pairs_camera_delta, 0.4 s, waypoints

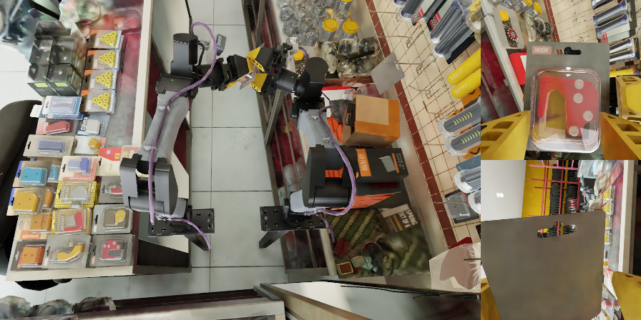R 29 -258 826, -91 -39 10, -1 27 96, 93. L 9 -240 817, 87 -21 44, 43 -9 -90, 61. Camera 994, 3 -35 -94

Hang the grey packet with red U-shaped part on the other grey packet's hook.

R: position x=+0 y=+0 z=+0 rotation rx=-0.1 ry=+0.0 rz=+0.1 grip=+1 | L: position x=+11 y=+10 z=-3 rotation rx=-1.4 ry=+2.4 rz=+2.7 grip=-11
